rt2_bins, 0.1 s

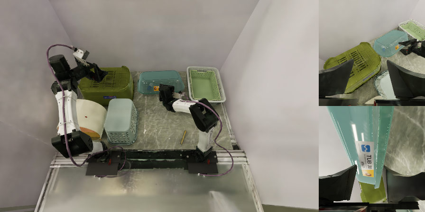R 457 -55 115, 90 -5 -43, -43 -4 -90, 64. L 384 301 382, 82 -54 -18, -55 -84 0, 90. Camera -200 -4 949, 52 -3 -85, -1 -100 3

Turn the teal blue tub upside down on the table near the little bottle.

0 127 127 123 128 129 127 79 128 128 128 128 128 128 0
